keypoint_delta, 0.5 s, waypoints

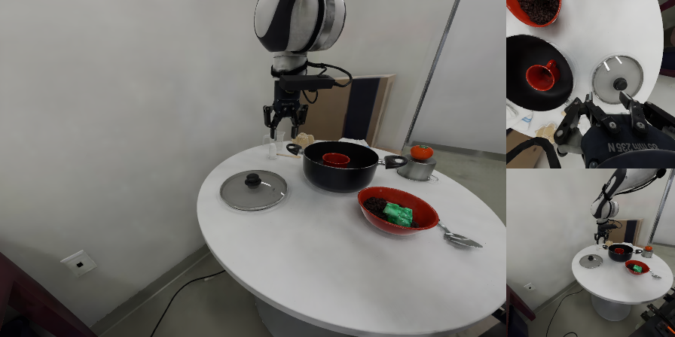R 86 180 534, -6 100 -2, -96 -6 -29, 64. Camera 370, -3 47 88, 100 7 0

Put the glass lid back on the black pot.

R384576496515496517509505489
